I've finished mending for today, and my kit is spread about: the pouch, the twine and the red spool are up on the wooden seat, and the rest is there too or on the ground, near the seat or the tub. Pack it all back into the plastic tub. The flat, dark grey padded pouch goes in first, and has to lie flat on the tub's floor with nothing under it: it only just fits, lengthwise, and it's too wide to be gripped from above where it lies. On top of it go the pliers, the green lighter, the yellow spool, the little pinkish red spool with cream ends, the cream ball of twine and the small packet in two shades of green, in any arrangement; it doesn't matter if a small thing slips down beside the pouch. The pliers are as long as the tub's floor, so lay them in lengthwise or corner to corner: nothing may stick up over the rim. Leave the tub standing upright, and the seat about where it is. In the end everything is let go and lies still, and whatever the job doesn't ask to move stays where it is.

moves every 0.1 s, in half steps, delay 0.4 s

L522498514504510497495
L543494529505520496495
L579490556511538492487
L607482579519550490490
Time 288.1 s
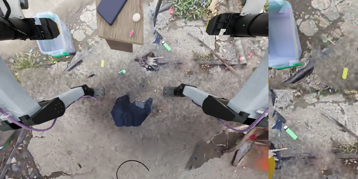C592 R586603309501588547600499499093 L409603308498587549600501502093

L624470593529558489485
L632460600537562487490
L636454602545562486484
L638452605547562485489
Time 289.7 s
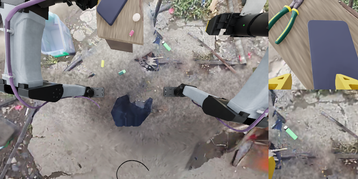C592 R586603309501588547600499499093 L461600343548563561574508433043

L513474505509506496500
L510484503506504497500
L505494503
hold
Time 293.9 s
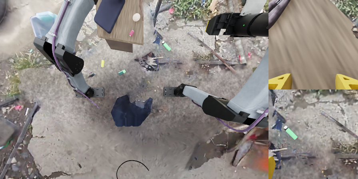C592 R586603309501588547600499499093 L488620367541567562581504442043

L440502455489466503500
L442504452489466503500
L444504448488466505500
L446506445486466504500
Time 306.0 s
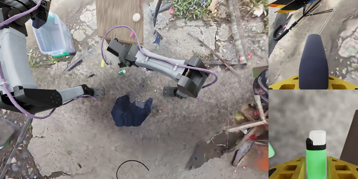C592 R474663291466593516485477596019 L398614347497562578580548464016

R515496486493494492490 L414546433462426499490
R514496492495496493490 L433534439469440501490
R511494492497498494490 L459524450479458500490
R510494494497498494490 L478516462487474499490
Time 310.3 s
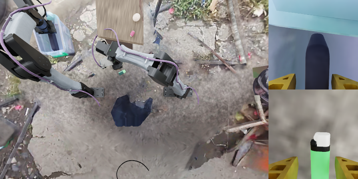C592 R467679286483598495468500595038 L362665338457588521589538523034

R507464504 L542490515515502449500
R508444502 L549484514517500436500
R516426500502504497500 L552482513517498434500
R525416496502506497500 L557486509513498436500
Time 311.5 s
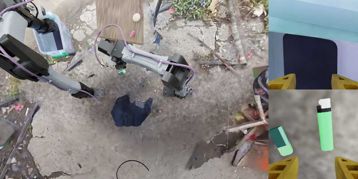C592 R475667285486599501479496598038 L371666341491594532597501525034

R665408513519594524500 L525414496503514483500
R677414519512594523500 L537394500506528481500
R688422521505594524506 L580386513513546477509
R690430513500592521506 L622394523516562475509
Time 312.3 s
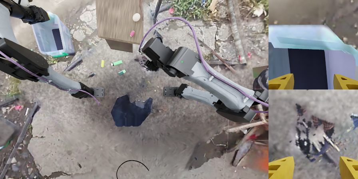C592 R525635287485592536564481575049 L373646346499592539599496514041

R581456479498538524500 L671386539544570479512
R558458478502526522500 L669384538548570481508
R528468475503508515500 L667378541554566482512
R510474474503500511500 L666370548560564483508
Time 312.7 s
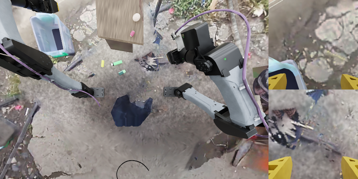C592 R552627292494592540591489539052 L396635355521586546597488478057

R499478474505496507500 L657374552564560483511
R498478476505496507500 L650376552568556485508
R498478478506498506500 L629392548562548487509
R498478478508498507500 L613402543557540488505
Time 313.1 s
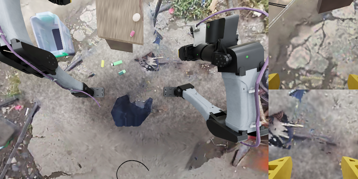C592 R562624293494592538597496523052 L420623362542575551584490446072

R501480482507498504500 L590414537547532490505
R500486488 L572422527542526491500
R500496496 L548436516532520493500
L533448507523516492500
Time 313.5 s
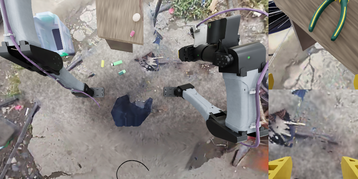C592 R562624292493592537597498524052 L439611368556561556570503428083

R501504503 L524456502516514493500
R501504503 L522460498513512493500
R501504503 L521462496513512493500
L519464495510512494500
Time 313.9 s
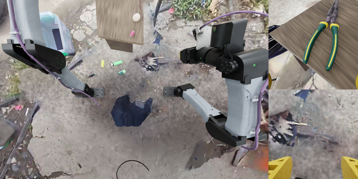C592 R562621289491591541597499525052 L450605373563550560562514423088

L517466494510510494500
L514474496506506497500
L509492496
L504498497
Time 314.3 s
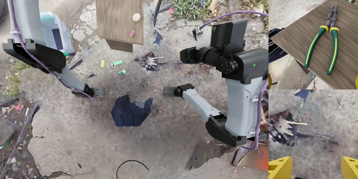C592 R562621289491591541597499525052 L450603374564548560561516422088

hold
hold
hold
hold
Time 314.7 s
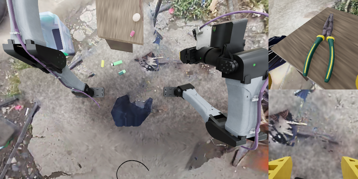C592 R562621289491591540597499525052 L453599374567544559558517421088

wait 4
L513514510498500499500
L529526521497502498500
L550544537495504497500
L563558551490504497500
L560562552490500497500
L550556549490498497500
L534546537492496498500
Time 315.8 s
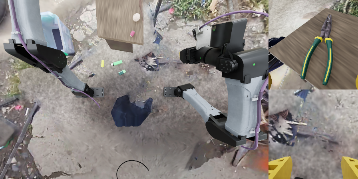C592 R562621289491591540597499525052 L455600374569544558557517419088

L523534536495496497500
L514534528494494499500
L511534525494494499500
L506532517493494501500
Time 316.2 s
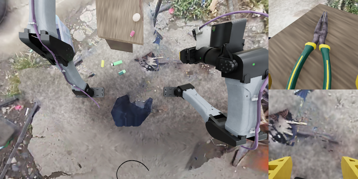C592 R562621289491591540597499525052 L466610381572547552553511416088

L503528515495496502500
L499524513
L499524511
L500526509
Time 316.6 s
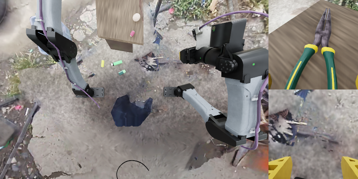C592 R562621289491591540597499525052 L468615383572548551554508416088

L499530511
L498532508
L498534508
L499530506496496500460
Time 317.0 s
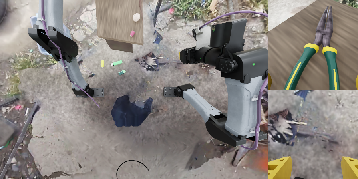C592 R562621289491591540597499525052 L469616384572548551554508416088

L499522506497496501460
L499520506497496501460
L496526503493496501460
L497524501493496501460
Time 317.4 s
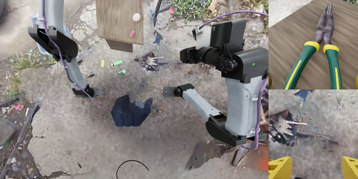C592 R562621289491591540597499525052 L469618385572548551554508416078

L497524501493496501460
L497500485492494502490
L497476469492492502490
L497478432489480503490
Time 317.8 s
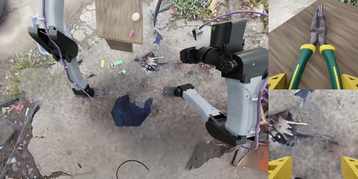C592 R562621290491591540597499525052 L469617385572547552554509416054

L498480393487472502490
L501480363488464500490
L505480361493460496490
L503480376501456494490
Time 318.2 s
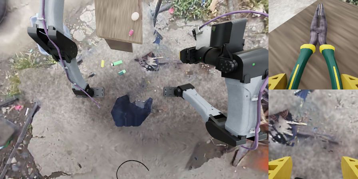C592 R562621290491591540597499525052 L469618386571547553555510417054

L497482383502452492490
L490482391505450491490
L489482393507450488490
L485484409507454488490
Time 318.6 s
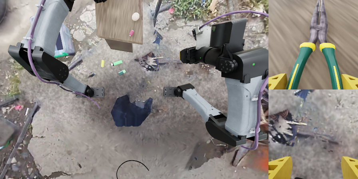C592 R562621290491591540597499525052 L469619363559553560568507427053

L482484426509460489490
L480494450508468491490
L482500462507476492490
L484506480505484496490
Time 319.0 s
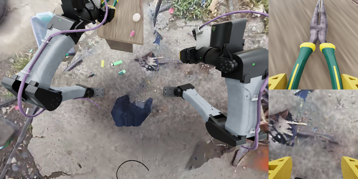C592 R562621290491591540597499525052 L470620345548552570580506440053

L486514488502488497490
L488514493498492499490
L488514493496494500490
L489516491493494501490
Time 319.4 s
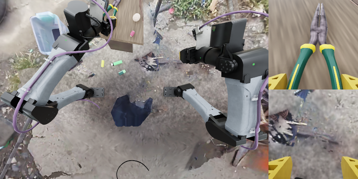C592 R562621290491591540597499525052 L470620334540547578588505452053

L489516491493494501490
L489516491493494501490
L489516491495494502490
L489516491494496503490
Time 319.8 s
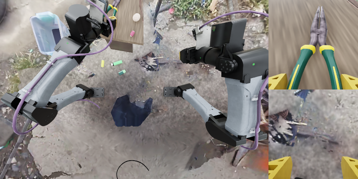C592 R562621290491591540597499525052 L470620334540544580589505454053

L489516491494496503490
L489518491493498505490
L489526496492498507469
L498500503499500502487
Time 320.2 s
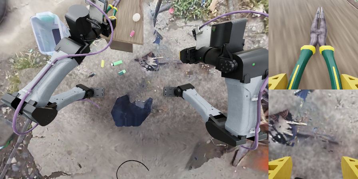C592 R562621290491591540597499525052 L470620334539544581589504455053

L497496505501500503489
L497496505501500503489
L497496505501500503518
L497496505501500503518
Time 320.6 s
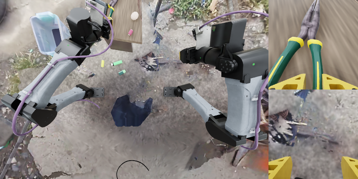C592 R562621290491591540597499525052 L469622332539547580589503455012

L498496503501500503514
L503496504
L503496504
L500500500500500500500
